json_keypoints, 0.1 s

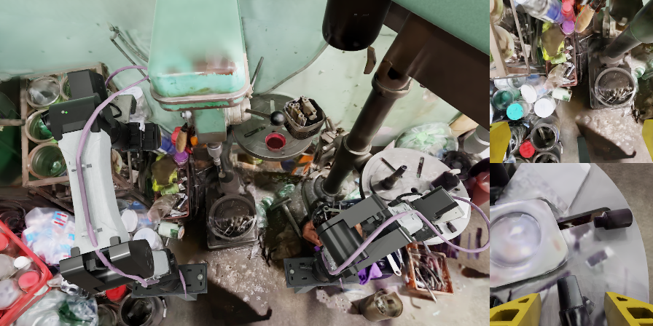R 106 -533 468, 15 -68 -72, -98 -21 0, 45. L 281 268 691, 46 -1 -89, 1 -100 2, 94. Camera -138 14 1245, 52 -3 -85, -6 -100 0
{"right": {"points": [87.7, -451.3, 553.9, 137.1, -526.2, 467.9, 73.9, -539.9, 468.0]}, "left": {"points": [225.8, 269.1, 797.2, 281.5, 210.6, 691.6, 280.5, 324.9, 689.6]}}

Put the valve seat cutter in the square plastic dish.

{"right": {"points": [87.8, -452.1, 553.9, 136.5, -527.3, 467.7, 72.5, -540.5, 467.9]}, "left": {"points": [225.7, 269.1, 797.2, 281.4, 210.5, 691.6, 280.4, 324.9, 689.6]}}
